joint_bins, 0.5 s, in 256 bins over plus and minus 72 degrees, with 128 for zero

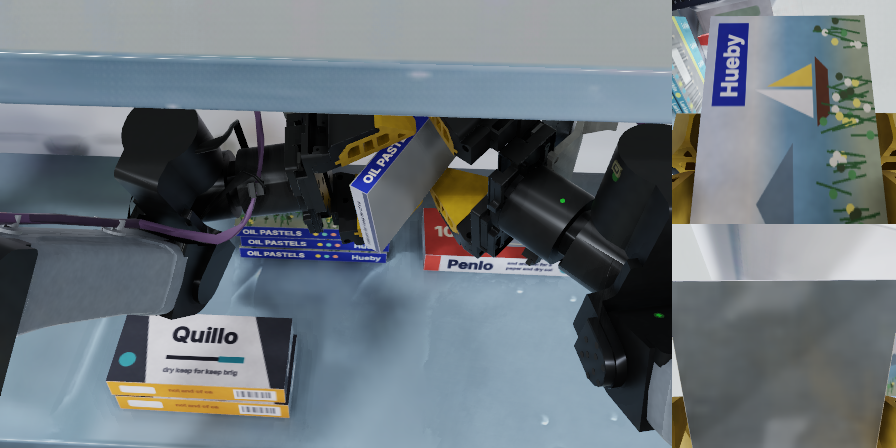R joints 11 62 38 27 -34 77, 332 -70 203, 71 71 4, 21 -15 -97, 92. L joints -20 95 50 69 65 -100, 315 -44 193, 5 -98 17, -21 15 97, 84. Camera -112 -11 558, 70 4 -72, 5 -100 0

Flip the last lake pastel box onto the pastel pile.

128 128 128 128 128 128 255 135 138 133 137 137 131 120
